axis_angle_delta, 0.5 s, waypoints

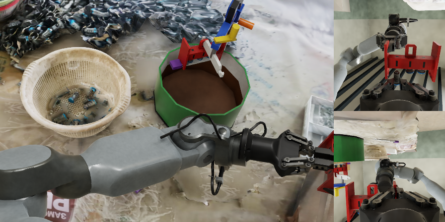R 286 -251 166, 30 95 0, -95 30 0, 5. L 309 -253 233, -35 -90 27, 93 -37 -2, 14. Camera 9 197 851, 55 -17 -82, -9 -99 14

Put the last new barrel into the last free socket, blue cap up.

right position: 0.0 0.0 0.0; rotation: 0.46 -0.22 -0.86 0.1; gripper: 0.0
left position: -0.1 -0.3 -0.7; rotation: 0.07 0.60 0.80 0.2; gripper: 0.0
